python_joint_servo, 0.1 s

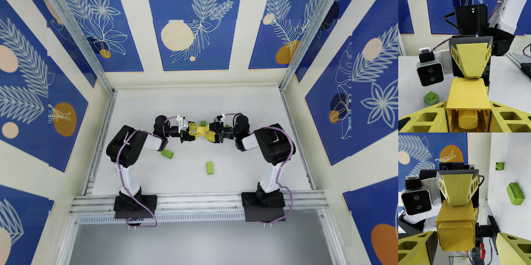R joints 19 108 38 65 -71 87, 301 -36 156, 2 100 -3, -5 -3 -100, 54. L joints -25 111 44 65 66 2, 309 -6 164, 0 -100 -2, -100 0 1, 29. Camera -167 -5 965, 51 0 -86, -2 -100 -1
right.servo_j([0.328, 1.877, 0.655, 1.128, -1.237, 1.526])
right.gripper.move(0.054)
left.servo_j([-0.429, 1.939, 0.762, 1.142, 1.145, 0.031])
left.gripper.move(0.029)

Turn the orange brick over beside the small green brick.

right.servo_j([0.342, 1.779, 0.723, 0.693, -1.246, 1.156])
left.servo_j([-0.310, 1.773, 0.780, 0.555, 1.246, 0.441])
left.gripper.move(0.000)
